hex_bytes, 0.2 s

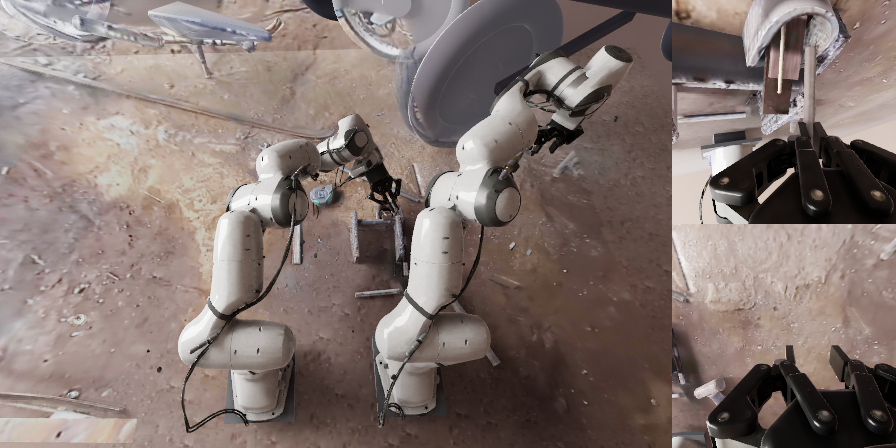R 653 925 751, -1 100 0, 100 1 1, 46. L 211 1136 661, 48 59 -65, 87 -24 43, 12. Camera 1269, 1 89 46, 100 -1 0

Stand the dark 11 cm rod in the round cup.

8008008008008008007C68367EC82A7FE8047E5FFF
